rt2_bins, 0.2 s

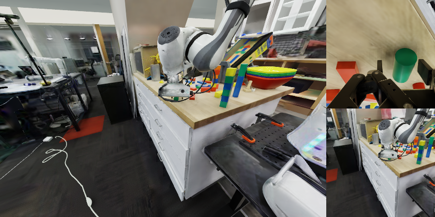R 478 240 21, 44 -37 -82, 64 77 0, 57. Camera -9 538 250, 82 -34 -47, -41 -91 -6

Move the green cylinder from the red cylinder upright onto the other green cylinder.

0 130 130 129 128 128 128 101
